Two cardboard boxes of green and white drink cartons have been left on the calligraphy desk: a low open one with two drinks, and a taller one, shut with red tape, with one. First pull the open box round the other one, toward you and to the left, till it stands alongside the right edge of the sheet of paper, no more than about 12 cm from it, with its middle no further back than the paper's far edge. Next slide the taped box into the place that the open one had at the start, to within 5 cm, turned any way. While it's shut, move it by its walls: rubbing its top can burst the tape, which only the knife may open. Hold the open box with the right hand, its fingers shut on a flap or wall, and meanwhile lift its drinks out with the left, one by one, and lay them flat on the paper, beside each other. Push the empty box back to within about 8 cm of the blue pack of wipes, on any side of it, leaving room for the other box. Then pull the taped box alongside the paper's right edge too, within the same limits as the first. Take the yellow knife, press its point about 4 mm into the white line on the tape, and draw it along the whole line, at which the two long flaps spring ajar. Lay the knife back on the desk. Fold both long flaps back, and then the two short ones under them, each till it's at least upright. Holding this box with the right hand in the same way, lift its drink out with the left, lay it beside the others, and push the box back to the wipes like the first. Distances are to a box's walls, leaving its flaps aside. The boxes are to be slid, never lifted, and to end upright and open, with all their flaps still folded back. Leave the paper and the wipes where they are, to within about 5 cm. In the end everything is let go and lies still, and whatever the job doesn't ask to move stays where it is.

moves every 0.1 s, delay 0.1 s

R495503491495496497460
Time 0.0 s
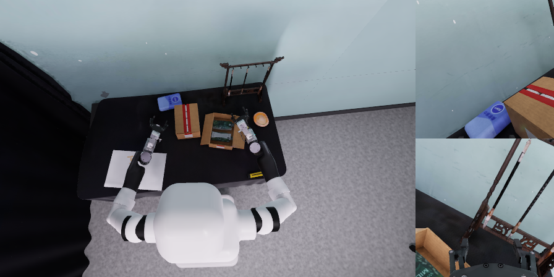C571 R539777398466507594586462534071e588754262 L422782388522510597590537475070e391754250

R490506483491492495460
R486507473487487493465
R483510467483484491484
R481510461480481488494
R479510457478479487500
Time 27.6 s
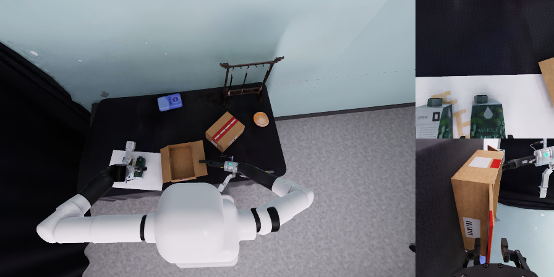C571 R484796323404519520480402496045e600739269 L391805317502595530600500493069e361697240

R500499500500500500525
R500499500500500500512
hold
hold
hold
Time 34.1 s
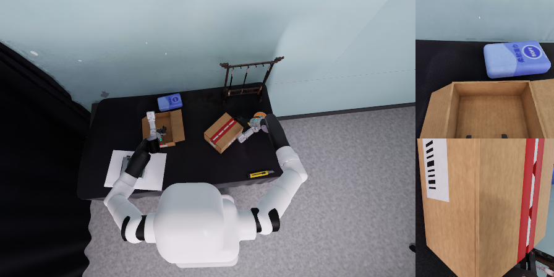C571 R533802387435568534450428549070e592728293 L416801381489572568599500516047e388746266

R461502468 L506462499
R462501467 L509462491501508500500
R462501466499497500500 L511465482501515500500
R461502466499497500500 L508477474501520501500
R462502467500497500500 L509488469501524500500
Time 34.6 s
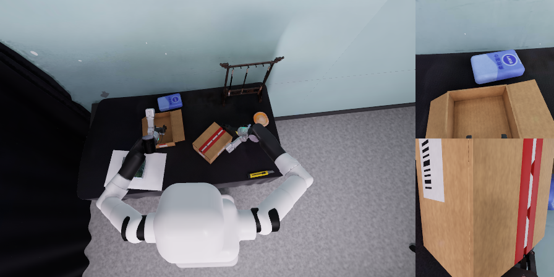C571 R515801372435568533449428548070e596729287 L423785375503572570600499496047e380739262

R462502466499497500500 L506495466500524501500
R463502466 L505496466499524502500
R465501468500497501500 L506495466500524502500
R466501469500497501500 L505494467500524501500
R473501476 L505496467499524501500
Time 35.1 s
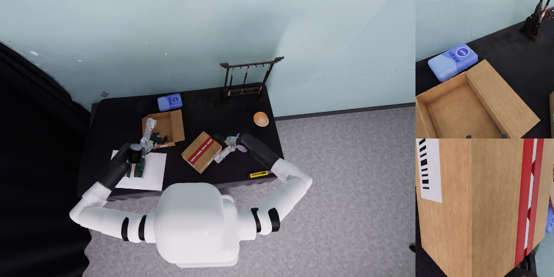C571 R499802358434568532448428546070e597732284 L429781357535572561587499451047e367722251

R480501482 L504495469500523502500
R499498494497500499500 L505494473501520501500
R513494502495502498500 L506495476500519500500
R535488507491507497500 L505496479500516501500
R551485505488510495500 L502496484501513501500
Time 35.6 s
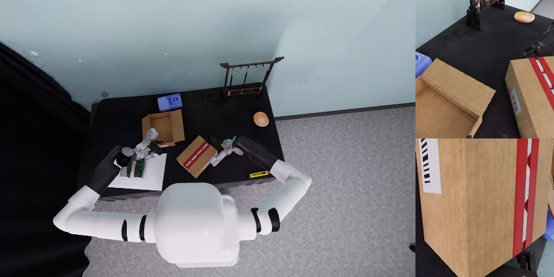C571 R501800354437573527448434555070e599730282 L433779343554572544563499423047e362711247

R558490487488511493500 L503496487501511500500
R556495469487512494500 L502497491500508500500
R555501458486512494500 L501498492500507500500
R555502457486511493500 L501498492501507500500
R555502456486511493500 L499499496501504501500
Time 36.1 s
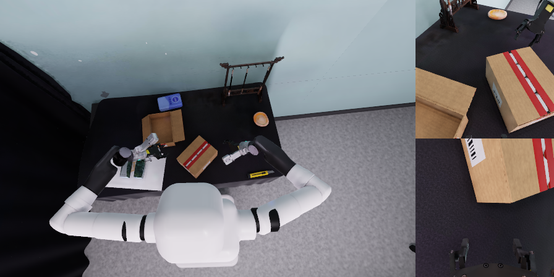C571 R529798340451585519456457579070e610717271 L435778336561572534549499413047e362708246

R555501457486511494500
R555502456486511494500
R556503456486511493500
R554506458486511493500
R552508462487510494500
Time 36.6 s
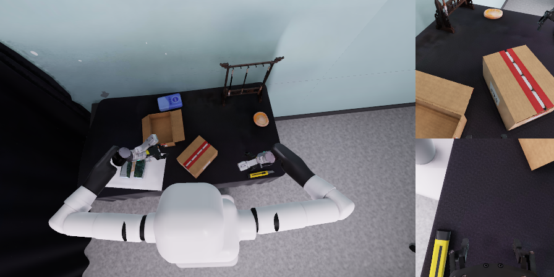C571 R556799320463593506471483594070e617702257 L435778336561572534548500413047e362708246

R544510469489508495500
R537510475490507495500
R525508482493505497500
R518506489496504498500
R509503494498502499500
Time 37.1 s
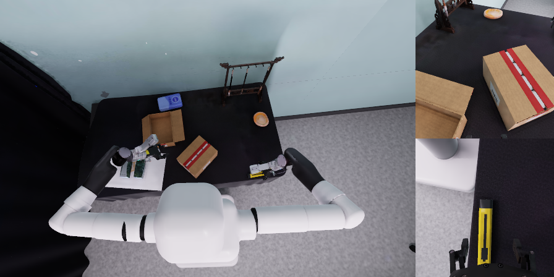C571 R573803309469595496481498598070e618695252 L435778336561572534548500412047e362708246

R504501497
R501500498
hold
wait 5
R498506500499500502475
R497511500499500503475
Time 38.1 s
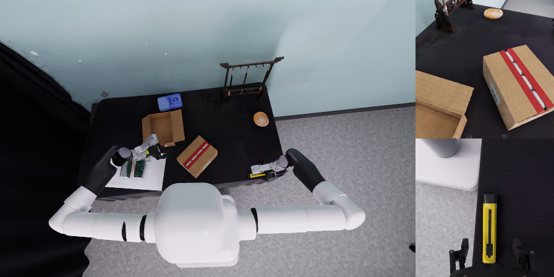C571 R574804308469595495481499598066e618695251 L435778336561572534548500413047e362708246

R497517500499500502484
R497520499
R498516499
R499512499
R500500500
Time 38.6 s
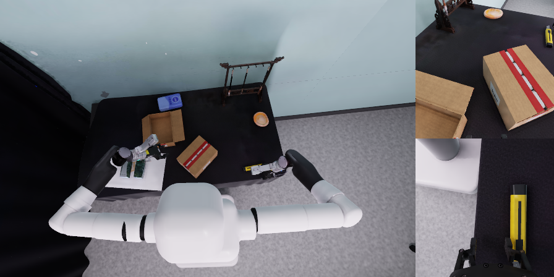C571 R573810309467594495482499598045e618698253 L435778336561572534548500413047e362708246

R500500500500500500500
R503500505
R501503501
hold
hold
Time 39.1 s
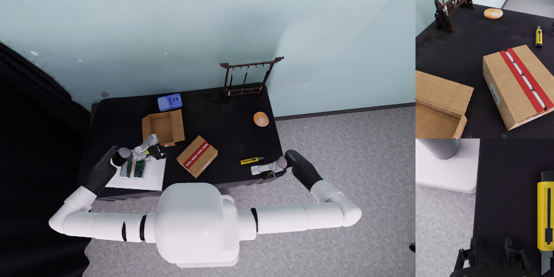C571 R573810309467594495482499598045e618699254 L435778336561572534548500413047e362708246

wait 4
R497494505
R494487510
R485482524500499500500
R478481534500498501500
R474487542501498501500
R475495542501498501500
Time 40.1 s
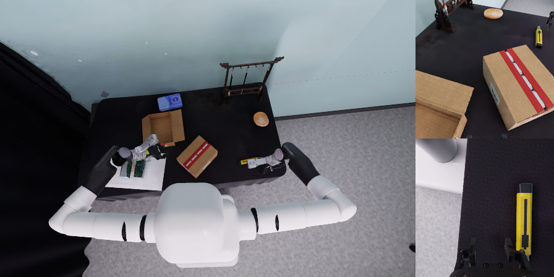C571 R566804319467594492480501598045e616705259 L435778336561572534548500413047e362708246

R479504532
R486510523
R494514511
R498515503
R500512500
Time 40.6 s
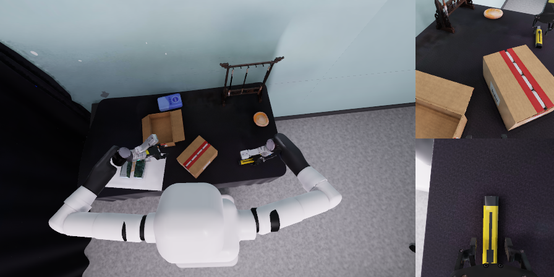C571 R560809329466594493478499598045e613714268 L435778336561572534548500413047e362708246

R500509499
R500504500
hold
hold
hold
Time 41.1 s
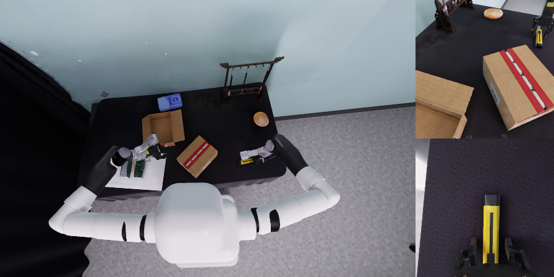C571 R560811329466594493478500598045e612715269 L435778336561572534548500413047e362708246

R500500500500500500460
R500500500500500500460
R500500500500500500469
R500500500500500500477
R500500500500500500477
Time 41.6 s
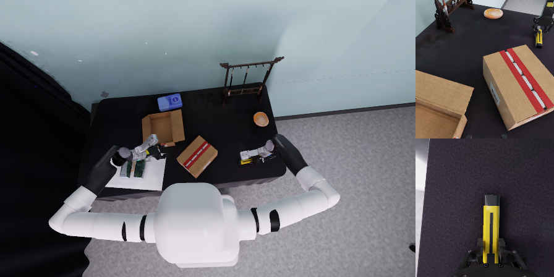C571 R560811329466594493478500598024e613714268 L435778336561572534548500413047e362708246

R500500500500500500477
R498491501
R497482503
R491464507502501502490
R486452510504502504490
R472449510508504512490
R462451508512506519490
